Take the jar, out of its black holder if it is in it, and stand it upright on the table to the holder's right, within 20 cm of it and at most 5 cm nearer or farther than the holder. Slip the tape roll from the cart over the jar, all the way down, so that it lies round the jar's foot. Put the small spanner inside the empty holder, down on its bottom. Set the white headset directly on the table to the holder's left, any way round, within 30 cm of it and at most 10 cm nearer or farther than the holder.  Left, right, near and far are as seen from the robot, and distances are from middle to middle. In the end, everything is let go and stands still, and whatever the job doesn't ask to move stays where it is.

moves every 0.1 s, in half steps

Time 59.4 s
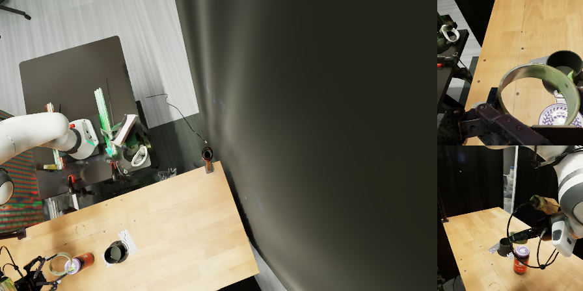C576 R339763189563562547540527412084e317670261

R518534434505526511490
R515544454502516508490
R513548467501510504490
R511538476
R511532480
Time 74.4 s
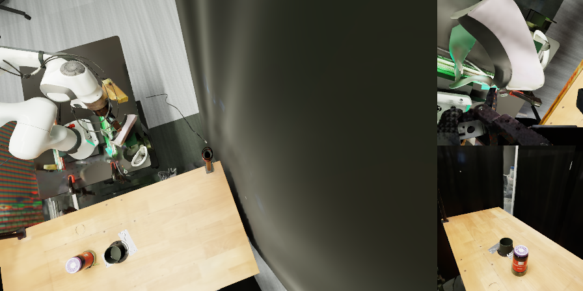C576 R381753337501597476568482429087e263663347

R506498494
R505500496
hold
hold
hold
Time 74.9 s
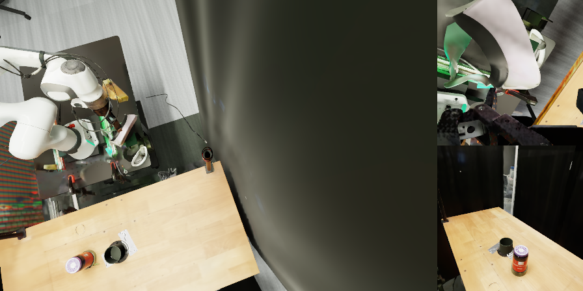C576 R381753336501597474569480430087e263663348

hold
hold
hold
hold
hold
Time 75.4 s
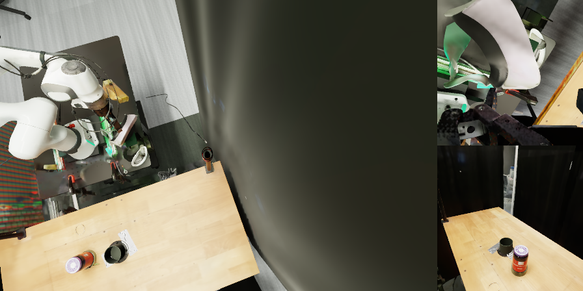C576 R381753336501597474569480430087e263663348

R501498504
hold
hold
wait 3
R499508502501490502500
R501518504499480502500
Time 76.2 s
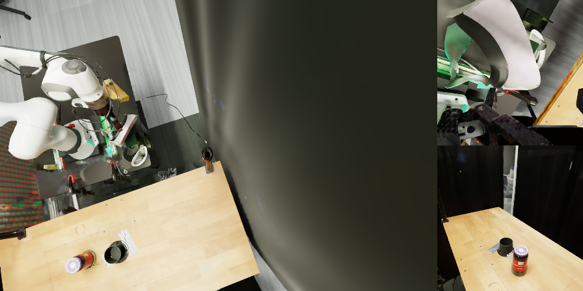C576 R382753336501597474570481431087e264662348

R503532510497464503500
R504546513497454503500
R500554513497452503500
R498558509499456502500
R499562504499468502500
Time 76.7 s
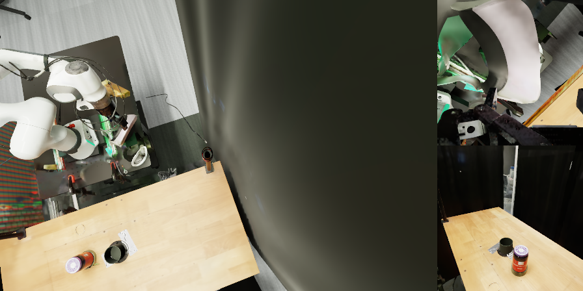C576 R384760339506596473584480450087e267659345

R499564498501480502500
R501566496501488502500
R501562496501492502500
R499550496e533482511
R495542497e524488511
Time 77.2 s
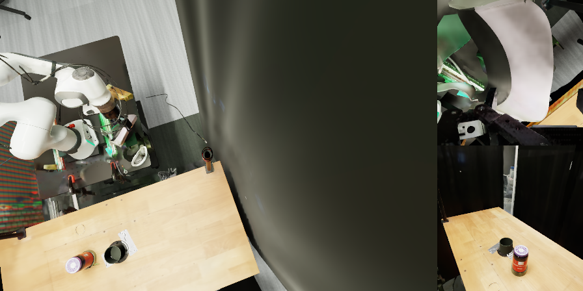C576 R384770338507596472588481456087e273654345

R493536498
R492532500
R491526498
R489524499
R487522500
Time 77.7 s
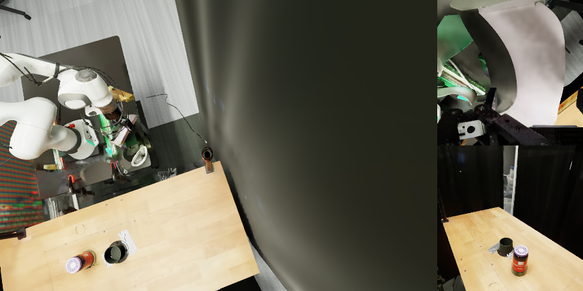C576 R384774339506596472588482457087e276653346

R485522500
R484522503
R486518502
R488514502e486508502
R490510501e484510501
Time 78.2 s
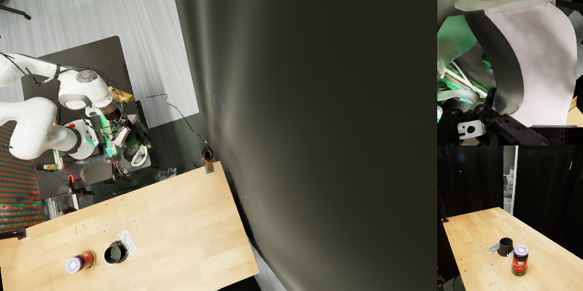C576 R382776340506596472588482457087e277653346

R491508498
R494506494
R496504493
R496502493
R496500495
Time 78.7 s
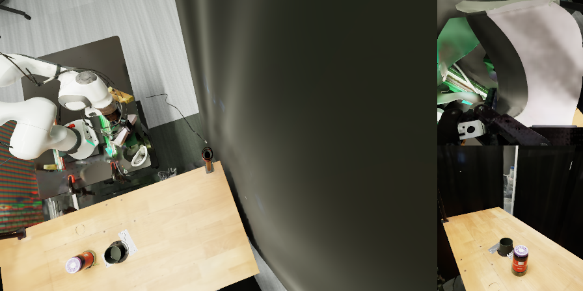C576 R382777340506596473588482455087e277653346

R499498496
hold
hold
hold
hold
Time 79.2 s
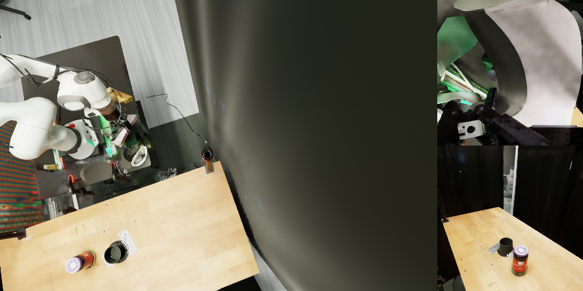C576 R382777339507596473587481455087e275654346

hold
hold
hold
R498508501
R496518501
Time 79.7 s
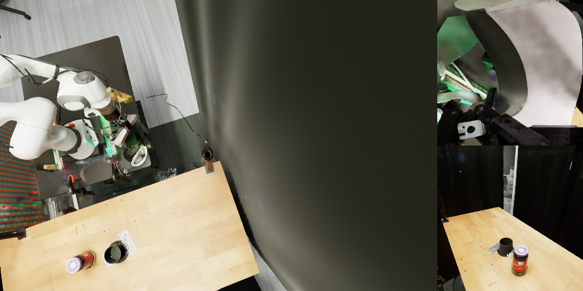C576 R382777339507596473588481456087e275654347

R498526501
R500534500
R506538498e538496543
R507538496e551488539
R509540495
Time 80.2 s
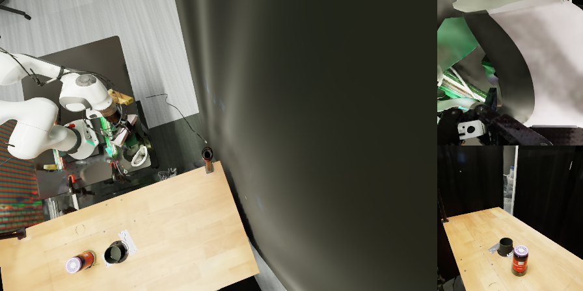C576 R382782339509596472588479456087e278654351

R508540498
R505532503
R501524504
R502516506
R500512506
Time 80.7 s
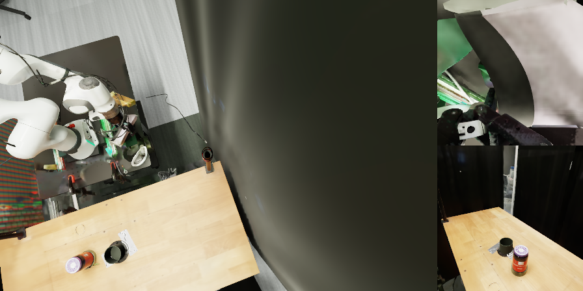C576 R383785338509596472588479456087e283652353

R498510507501500504460
R497510505501500504460
R495510506501502504460
R495510506501502504460
R495510506502502506460
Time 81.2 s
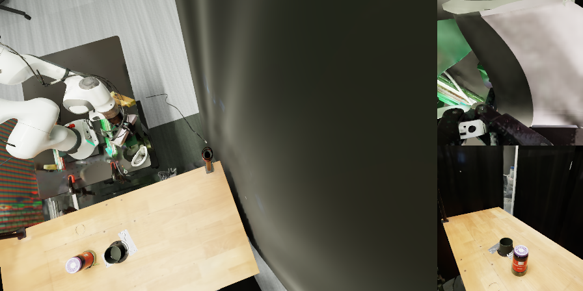C576 R383785338509596472588479457086e283652353

R495510506
R495510506
R495510506
R495510506
R495500506
R495492506
R495478506
R495462506
R497434505
R502408506502500501460
R506388506501498498462e384572497
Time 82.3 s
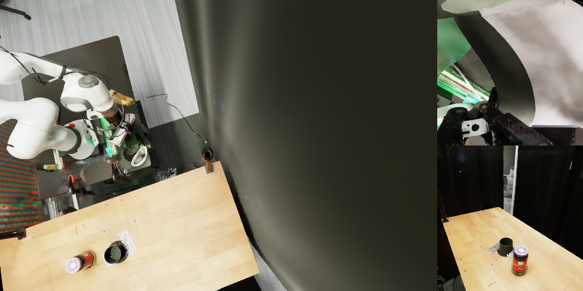C576 R381780339505596474588484455082e277655352

R510374505498498494462e385580501
R509368502496498495462
R508366500496498495490
R507396496496500495490
R505428496
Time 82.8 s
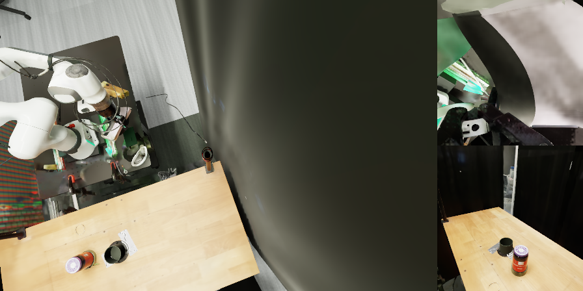C576 R382763339507596475588482455082e263665353

R503454495
R501468496
R501472498
R501474498
R502476499
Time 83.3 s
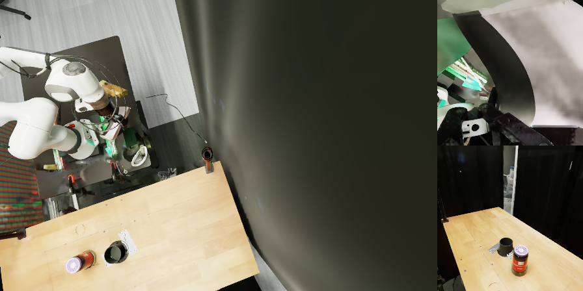C576 R382760339507596473588481456082e261667353

R502482501
R501490502
R501496502
hold
hold
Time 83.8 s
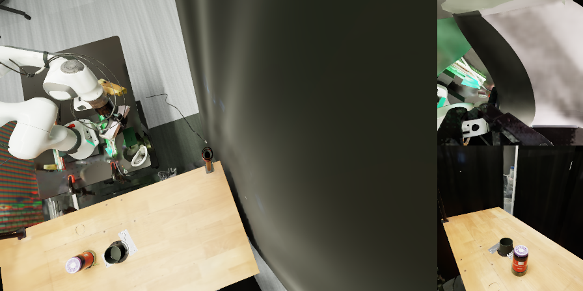C576 R382757339508596473588481456082e261667353

hold
R502500501501498502490e506494498
R509496502499492502490e515482493
R521488502498484507490e532464488
R536480502499474511490e554444479
R554476500500464515490e581420471
R577474493501456518490e610402462
